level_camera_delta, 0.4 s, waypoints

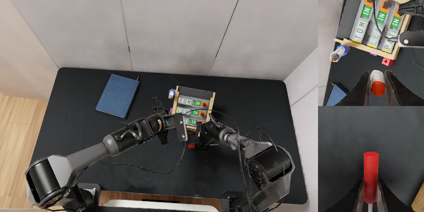R 178 972 251, -6 100 -2, -8 1 100, 14. L 40 769 306, 38 78 50, 19 46 -87, 17. Camera 1012, 1 91 41, 100 -1 0

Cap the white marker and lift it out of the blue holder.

R435523500502496499486 L489469549517501501483
